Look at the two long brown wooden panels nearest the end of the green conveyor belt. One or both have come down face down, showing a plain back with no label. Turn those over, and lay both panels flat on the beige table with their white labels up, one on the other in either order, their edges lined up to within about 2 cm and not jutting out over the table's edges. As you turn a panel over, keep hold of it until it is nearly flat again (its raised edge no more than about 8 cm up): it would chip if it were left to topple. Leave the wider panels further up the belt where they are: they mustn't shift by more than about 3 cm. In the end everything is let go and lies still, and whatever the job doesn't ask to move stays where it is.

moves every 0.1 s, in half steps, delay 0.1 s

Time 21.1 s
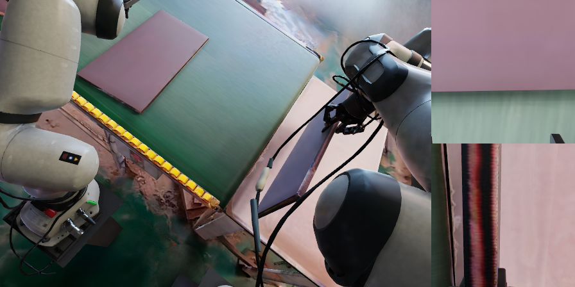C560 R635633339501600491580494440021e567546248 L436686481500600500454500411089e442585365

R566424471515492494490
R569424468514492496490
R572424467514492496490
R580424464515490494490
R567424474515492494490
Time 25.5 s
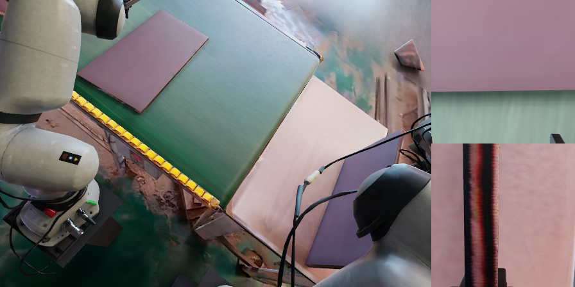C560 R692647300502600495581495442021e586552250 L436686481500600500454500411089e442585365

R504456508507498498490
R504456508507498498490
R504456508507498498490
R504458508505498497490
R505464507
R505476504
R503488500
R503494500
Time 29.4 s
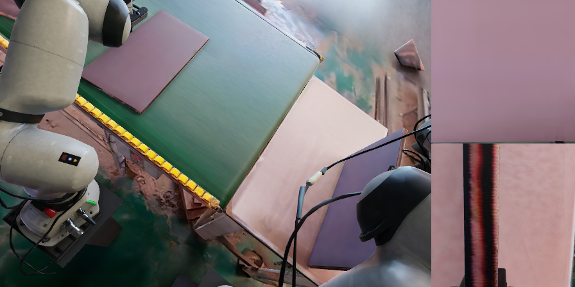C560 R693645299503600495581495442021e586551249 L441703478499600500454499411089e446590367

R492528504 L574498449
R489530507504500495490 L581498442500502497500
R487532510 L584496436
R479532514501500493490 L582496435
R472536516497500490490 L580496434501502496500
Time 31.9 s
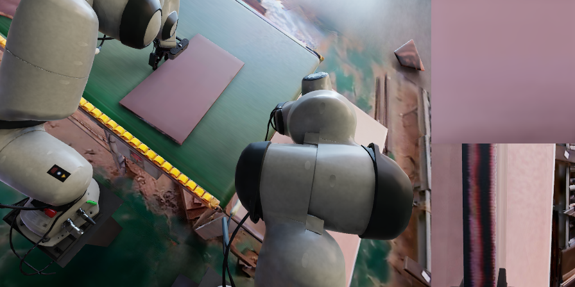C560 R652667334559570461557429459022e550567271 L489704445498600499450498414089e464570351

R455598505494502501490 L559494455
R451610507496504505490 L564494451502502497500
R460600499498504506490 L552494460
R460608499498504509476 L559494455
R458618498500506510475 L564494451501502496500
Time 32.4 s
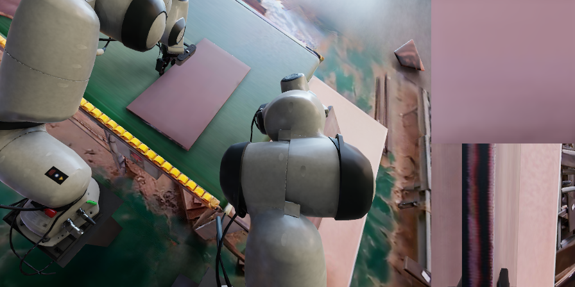C560 R646674338562568461555426461025e547574275 L496704440498600499449498414089e467569348

R460626496501506511474 L571494446502504494500
R459634493501506511473 L577494444502504494500
R465634490499506512472 L580494441504504495500
R470632486499506512470 L580494441
R476626481499506512469 L576492443
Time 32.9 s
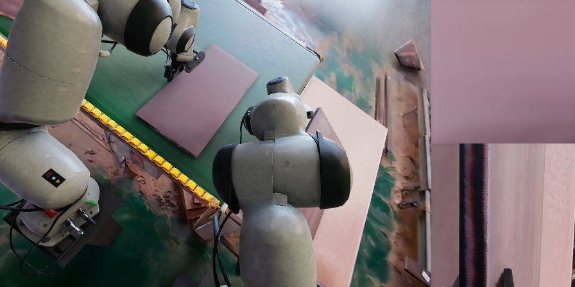C560 R640686343563568461555426461032e546580278 L507704433498600499447498415089e470567345

R483618476499506512467 L569492448
R488604470499506512467 L555492457
R493596467499508512465 L547494463501502496500
R497588465499508512465 L540494468
R499584463499508512465 L537494473
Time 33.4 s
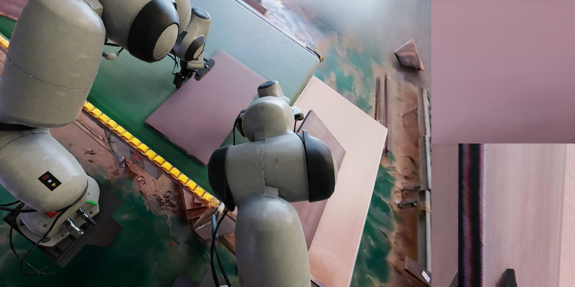C560 R637693345563568461555426461035e546585281 L516704426498600499447498415089e473566342

R500582462499506512490 L534492473
R500580462499506512490 L534492473
R501578460499506512490 L530492475
R501578460499506512490 L531494476
R501580460499506512490 L531494476
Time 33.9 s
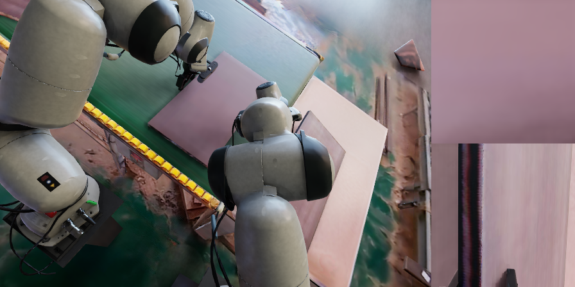C560 R637695346563568461555427461036e546586281 L518704424498600499446498416089e474566342

R501580460499506512490 L531494476
R501578460499506512490 L529494477
R502576458499506512490 L523494480
R502574458499506512490 L521494483
R502572458499506512490 L518494484
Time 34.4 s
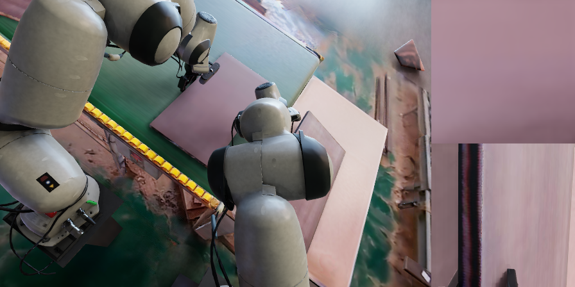C560 R636696346563568461555426461036e546588282 L520704423498600499446498416089e475566341

R502572458499506512490 L518494484
R502572458499506512490 L518494484
R506564457497506510490 L518494484
R510546455495506506461 L518494484
R511524460495504503460 L517494485
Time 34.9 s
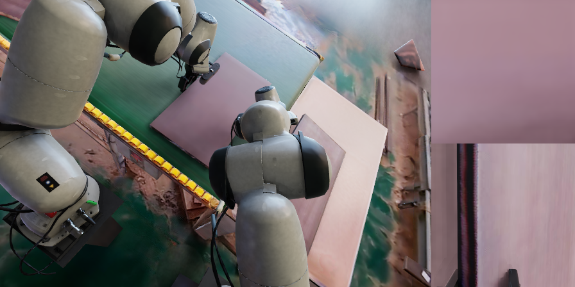C560 R635704345559571461558430459040e547589283 L521704423498600499446498416089e475566341

R510504467494504501460 L513494490
R505492474494502501460 L507496495
R504490475
R504488475 L499498504
R504488475 L498500506
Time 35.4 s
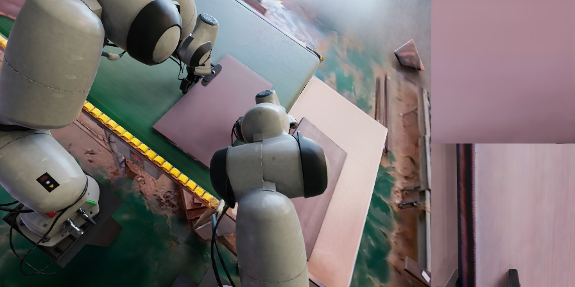C560 R636706344558571461558430458040e548591283 L523703421499600499446499416089e474565340

R504488475 L498500506
R504488475 L498500506
R504488475 L498500506
R504488475 L498500506
R504488475 L498500506
R502488478 L498500506
R500486484 L498500506
R499486489 L498500506
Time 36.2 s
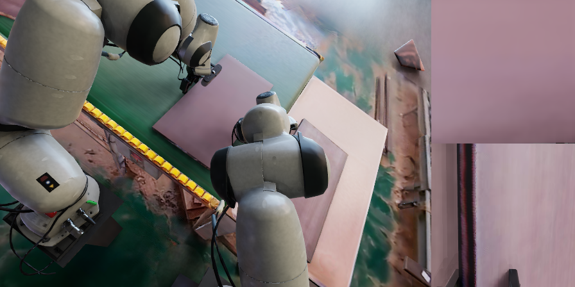C560 R637707342558571460558430459039e548590283 L523703421500600500446499416089e474565340

R498486493 L498500506
R498486493 L498500506
R498488493 L496500505
R498488493 L496500505
R498490493 L496500505
R499490494 L496500505
R498490496 L496500505
R498490496 L496500505
R498490496 L496500505
R498490496 L498500503
R498490496 L498500503
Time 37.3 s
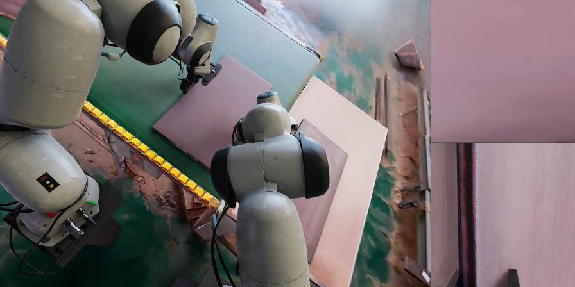C560 R637706341557571460558430459039e548590283 L522703421500600500447500415089e474565340

R498490496
R498490496
R498490496
R498492496
R498496496
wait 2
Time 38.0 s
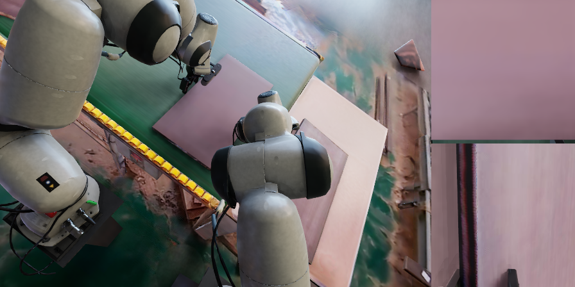C560 R637705341557571459558430459038e548589283 L522703421500600500446500416089e474565340

R500500500498498499514
R500498500500498500510
R502498501501498498510
R503496500501498498510
R505496504
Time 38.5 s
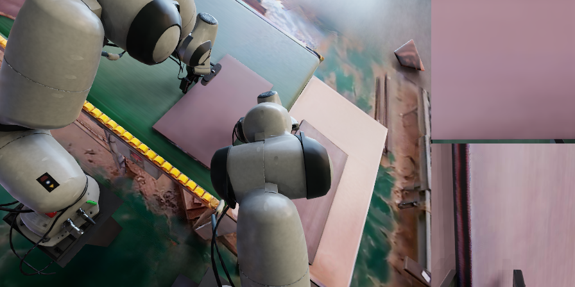C560 R636705340557571458558429459048e548588282 L522703421500600500446500416089e474565340

R505496507
R493512512
R482526516
R474532523
R468532528
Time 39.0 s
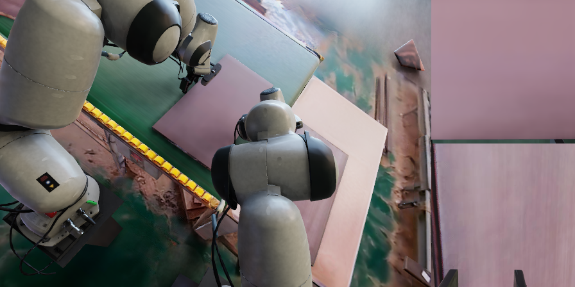C560 R636700340557570458557429459048e547586281 L522703421500600500446500416089e474565340

R467522532503496505520
R466514537508498509520 L501502498
R473502535517498521517 L508502493
R476496530524500531508 L516502490
R479492524531500542500 L525502481500502500500
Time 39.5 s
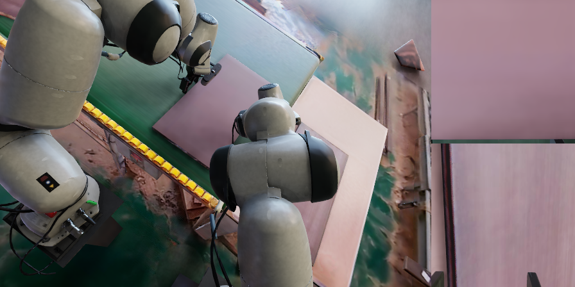C560 R633696343555574461560433457068e548581279 L523703421500600500446500416089e474565340

R481492521536498548500 L534502476
R482494519539498551500 L539502473
R480496520540498552500 L546502468
R478504521540498549500 L551502464
R478510521541498548500 L553502462
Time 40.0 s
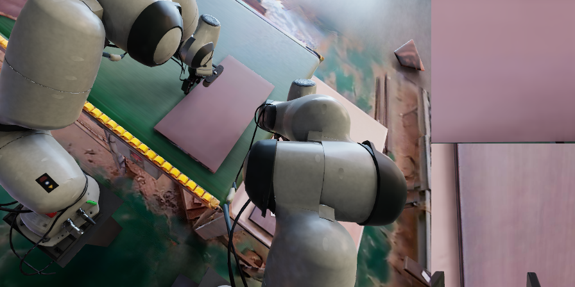C560 R632689343530592475575461447067e559567271 L526703419500600500445500417089e475565339

R481516524540498547500 L550502463
R484520523541498545500 L548502464
R490520525539500544500 L546502465500500500500
R496520525539500541500 L546502465
R499520524539502541500 L546502465
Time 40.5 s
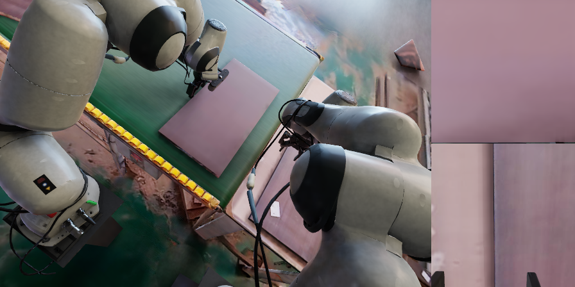C560 R629688343499600495582498443067e572558263 L531703415500600500444500417089e477565337

R501520524540502539500 L547502466
R504520524539504538500 L547502466
R508520522536504538500 L547502466
R508520519535506540500 L547502466
R506518518533506542500 L547504466
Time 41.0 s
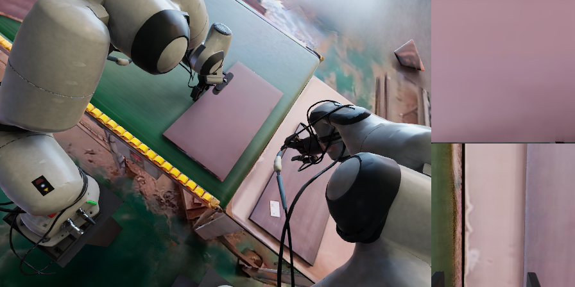C560 R628687343472595517578533447067e583556257 L536703412501600500444500417089e479565336

R510518520533506542500 L547504466
R513520523533506542500 L547504466500500503500
R517522526533506542500 L547504466
R522530530531508542500 L547506466
R524540531527508539500 L546506468
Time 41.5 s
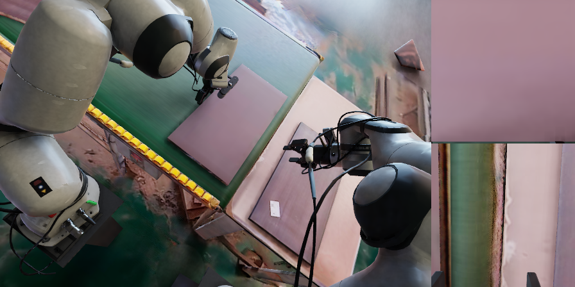C560 R625683342445576535563565458067e594559254 L542702408501600500443500418089e481565334

R525548533527508537500 L544506466
R527554534524508531500 L543504468
R527558534520508529500 L543504468
R527558534519510528500 L543504468
R527560534517510526500 L544506466
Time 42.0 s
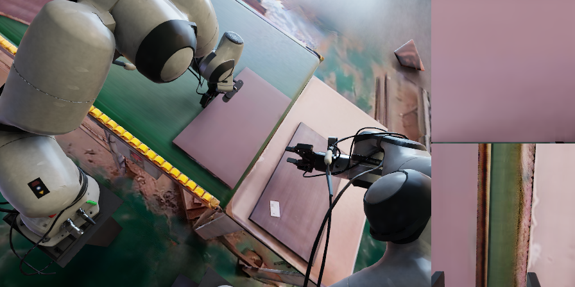C560 R625684342433560544550580468067e603564254 L547702404501600500443500418089e482565333

R528558532515510522500 L544506466
R529556531514510521500 L546506468500500503500
R530552529509510515500 L543506468
R529550528505510509500 L542506469
R527546527503510505500 L537506473
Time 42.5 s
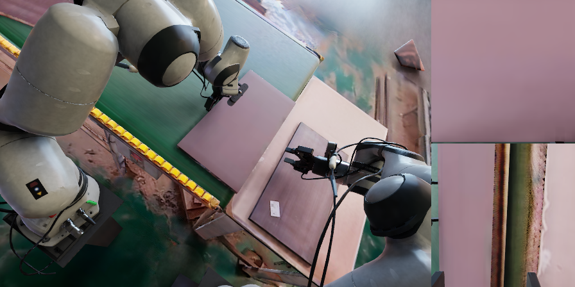C560 R625687343427549548541587474067e609570254 L552702401501600500442500418089e484566332

R525544527502510504500 L534506473
R526542525502510504500 L533506475
R527544524502510504500 L533506475
R527544521501510506500 L530506475
R527546521501510506500 L530506475
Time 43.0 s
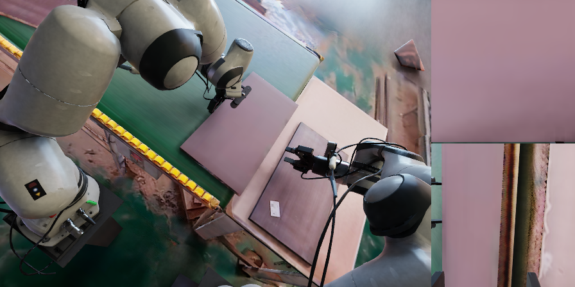C560 R625686344426548548541588475067e609571254 L555702399501600500442500419089e485567332

R527546521499510504500 L526506480
R527548521500510503500 L522506482
R527546521500510503500 L521506483
R527546521500510503500 L518506484
R527546521500510503500 L518506484
R527546521500510503500 L518506484
R527548521500510503500 L518506484
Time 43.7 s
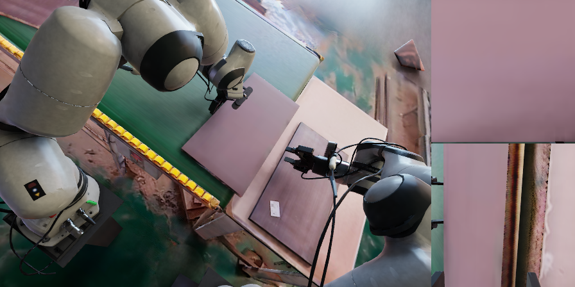C560 R625686344426548548541588475067e610572255 L556702398501600499442500419089e486567331

R524548519499510504500 L518506484
R517544511498508503500 L517506485
R511540509496506502500 L513504490
R507534508497506500500 L507504495
R505530507497506500500
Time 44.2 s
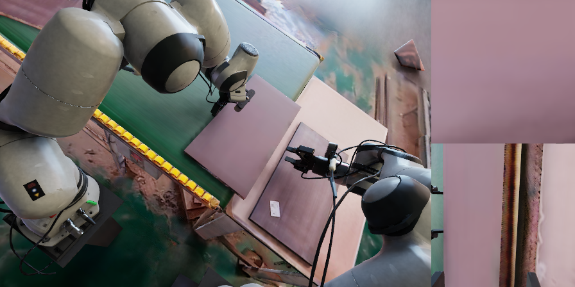C560 R628688346427546550539589475067e612574255 L558703396500600500443500418089e487567331

R505530507497506500500 L498500503
R505532504497506500500 L498500503
R505532504497506500500 L498500503
R505532504497506500500 L498500503
R505532504497506500500 L498500503
R505532504497504500500 L498500503
R504530501 L498500503
R503522502 L498500503
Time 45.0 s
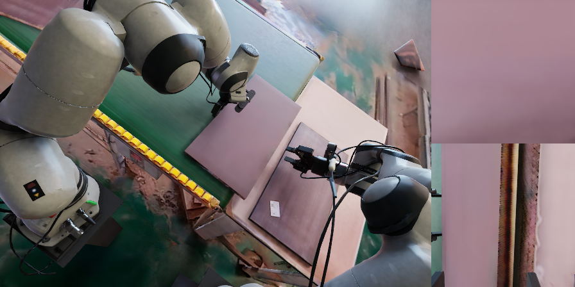C560 R628690346427546551538589474067e612575255 L558703396500600500443500418089e487568331

R505514504 L498500503
R506510505 L498500503
R505510504 L498498503
R503510502 L498498503
R503508502 L498498503
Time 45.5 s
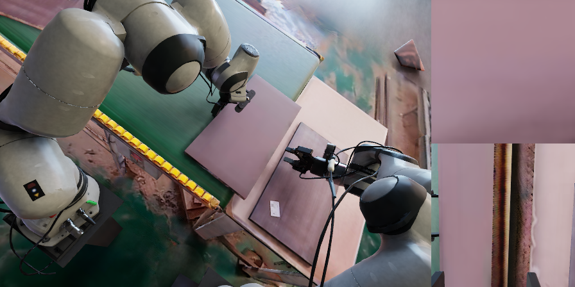C560 R628691346428547551538589474067e613576256 L558703396500600500443500418089e487568331

R503508502 L498498503
R503508502 L498498503
R502508501 L498498503
R502508501 L498500503
R502508501 L496500502
R503506500 L496500502
R503504500 L496500502
R502504501 L496500502
R502504501 L496500502
R500504500 L496500502
R500504500 L496500502
L497500500
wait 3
R501504511 L494492501
R498506522 L493482502
R492514542 L485458506
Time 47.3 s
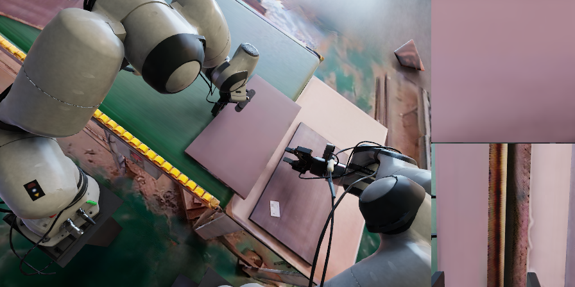C560 R628692347428547551539588474067e613577256 L558703397500600500443500418089e486567331

R486522560 L480434510
R473530563 L461416507
R463536560 L444408507
R467532542 L444426499
R468528534 L428438491
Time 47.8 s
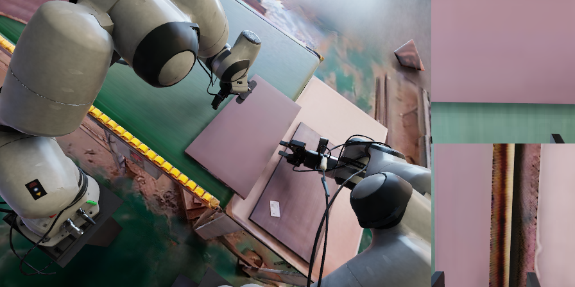C560 R623696357428546552538589475067e613582260 L554691401500600500445500417089e482562330

R471522528 L416448487500508500500
R472518526 L407452485500508500500
R470514525 L400448485500508500500
R469512524 L394444485500506500500
R470510522 L396442484500506500500
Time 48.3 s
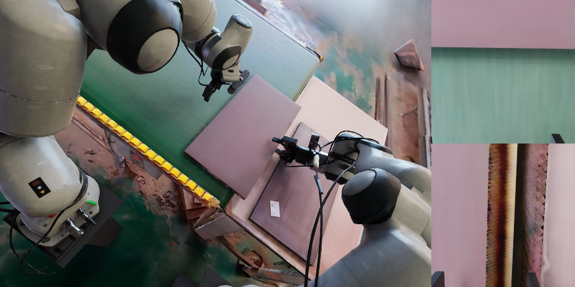C560 R617700362428546552538589475067e611584263 L539682402499600500445500417089e472553326

R476508517 L394442483500506500500
R482506514 L395444481500506497500
R484506510 L395444481500506497500
R489504507 L395446481500506497500
R492502504 L398446481500506497500
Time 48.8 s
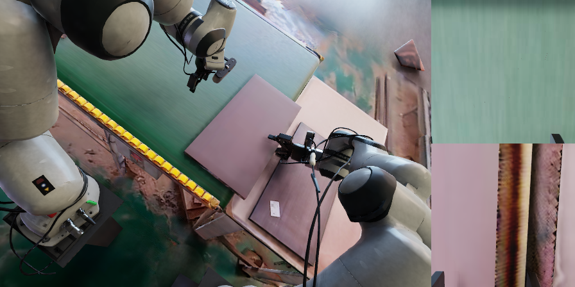C560 R615700364428546552538589475067e610584264 L524674403499600500445500417089e463546321

R496502502 L401446480501508498500
R496494502494502501491 L401446480501508498500
R496486502494502501491 L401446480500508500500
R494478501496502499493 L402446482500506497500
R496464499496500499490 L402448482500506497500
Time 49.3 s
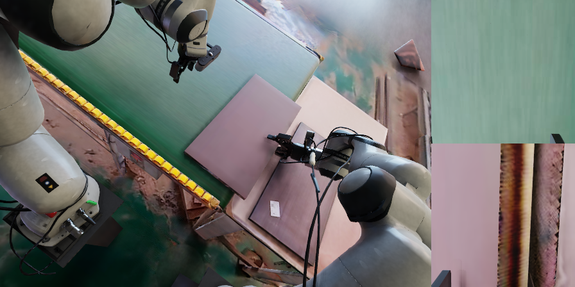C560 R615700365428546552538589474058e610584264 L507665403499600500445499417089e453541314

R494452498496500499489 L404448483500506497500
R492438497496500499489 L405450481500506497500
R488414496497498500485 L407450483500508497500
R485394496497498500487 L408450481500508497500
R485386496497498500489 L421456481501508496500
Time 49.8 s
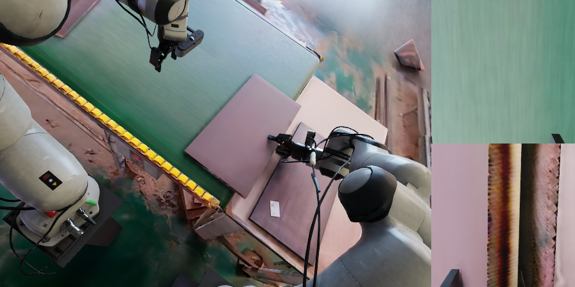C560 R616698366429547553538588473041e610582263 L490656404498600499445499417089e444538307

R479372494496498502460 L438466482501506496500
R476364491496496502461 L452474480501506496500
R473378489496496502463 L466484481501508498500
R469374491494496501466 L481492482501508498500
R465372490494496498469 L490496484500508497500
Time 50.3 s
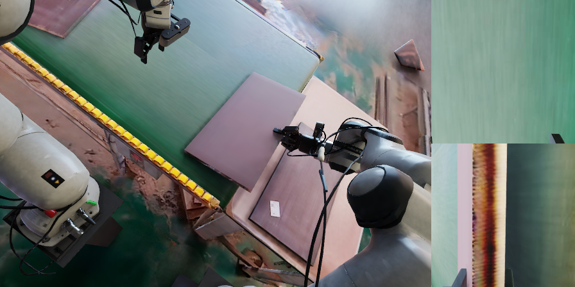C560 R615681368429546553538589474028e606573260 L481651404499600500445499417089e439536302

R465382490494496498471 L494498485500506497500
R463376492489498491472 L494500485500506497500
R463374492484498485475 L496500486500506497500
R469388488482498484476 L496500486500506497500
R471386488477500474478 L496498486500506497500
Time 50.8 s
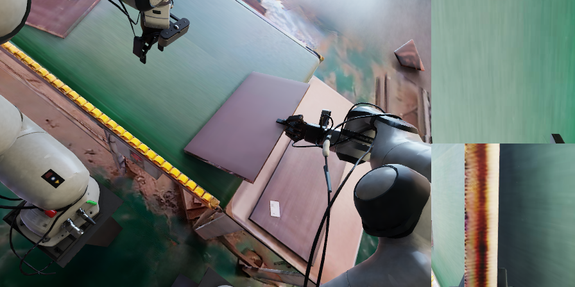C560 R610667372431553549544585470021e599565257 L481651403498600500445499417089e439536302

R473382486472502468478 L496498486500506497500
R479398481475502473479 L494498488500506497500
R476392481474504469490 L494498488500506497500
R475388483472504465490 L496498489500506497500
R482404481478504473490 L496498489501506496500
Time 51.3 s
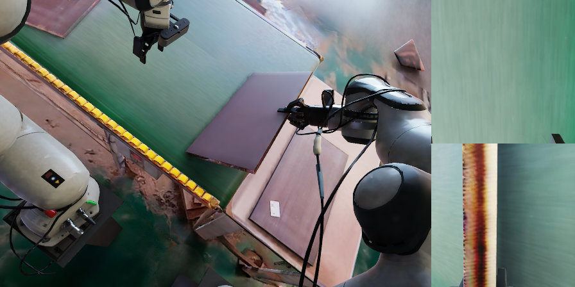C560 R605654374443572539559570460021e589556254 L481651403498600500445499417089e439536302

R480400487476504469490 L496498489501506496500
R479396491474504465490 L496498489501506496500
R474388500469504458490 L496498489501506496500
R471384508468504454490 L496498489501506496500
R469388511469504452490 L499498489501506496500
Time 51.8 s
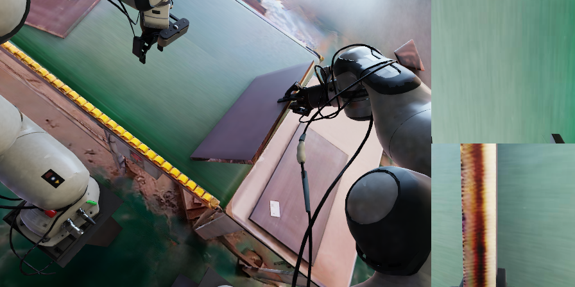C560 R599643377462589525574545450021e580552254 L480651403499600500443499418089e438536301

R469392514468504454490 L502498491
R473400515469504455490 L505500494
R477404520469506455490 L507502498
R485402522472506458490 L507502501
R494396523478506460490 L509504502
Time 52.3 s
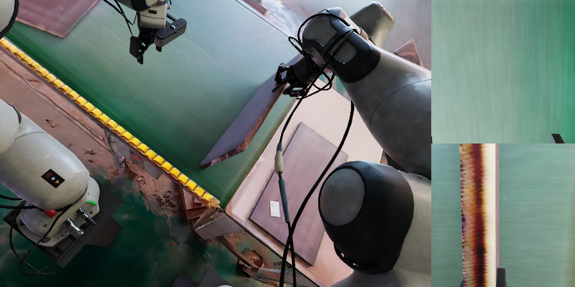C560 R590636379488599504582512444021e573554258 L479651402499600500442499418089e437536300

R518382509486506469490 L509502502
R539364495493506477490 L509502502
R564366474500504484490 L509502502
R559374473503504490490 L509502502
R565386460503502490490 L509502502
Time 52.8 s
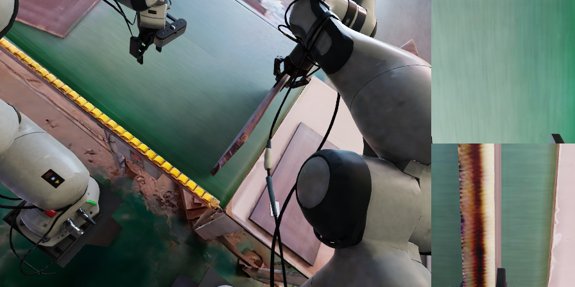C560 R594630379497600498582501442021e571558263 L479651402499600500442499418089e437536300

R569402445502498491490 L509502502
R576410430502496491490 L509502502
R580414418502496491490 L508502503
R583418408502496491490 L503502502
R581418404505496491490
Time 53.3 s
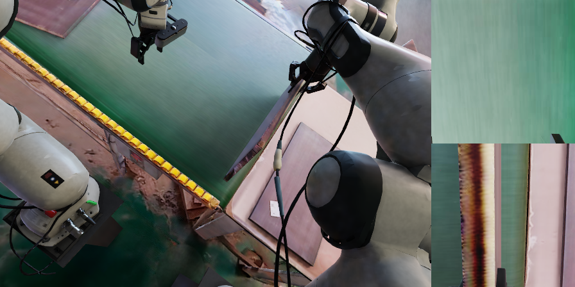C560 R607630372499600495581498442021e574557261 L480651402500600500442500419089e437536300

R579420407506494489490
R555418427507494491490
R554416428507494491490
R555416427508496493490
R558416426508496493490
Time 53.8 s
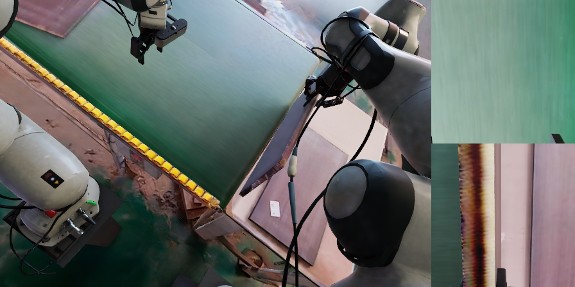C560 R620631362500600494582496443021e576552255 L480651402500600500442500418089e437536300

R570416420509496492490
R576416417509496492490
R578416414509496492490
R559414429509498492490
R559414429508498493490
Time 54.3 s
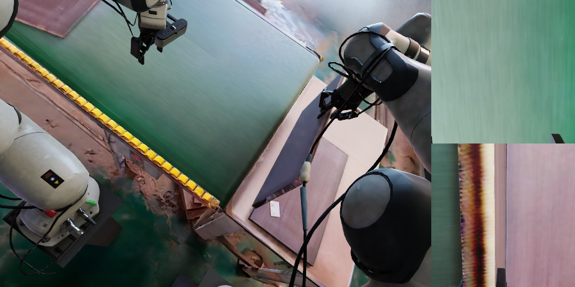C560 R633632351500600494582496443021e579549250 L480651402500600500442500418089e437536300

R559416429508496493490
R567416425509496492490
R554416435509496492490
R558416433509496492490
R560414430509496492490
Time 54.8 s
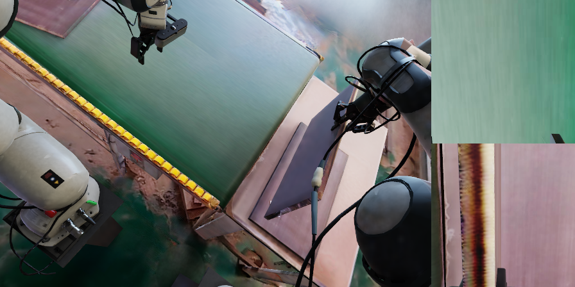C560 R644632342500600494582496443021e581548246 L480651402500600500442500418089e437536300

R567414425509496492490
R555414437509496492490
R558416433508496493490
R560416433508496493490
R566416430508496493490
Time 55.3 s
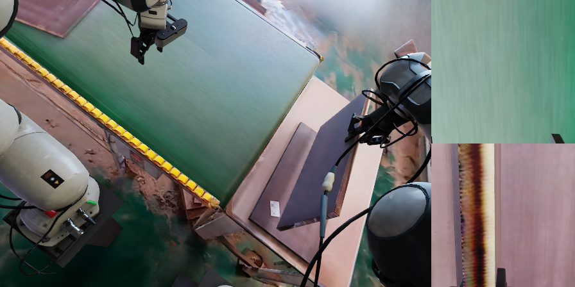C560 R656632332500600493582496443021e583547243 L480651402500600500442500418089e437536300

R551416441509498492490
R556416439509498492490
R557416438511498493490
R563416433511496493490
R550416443511496493490
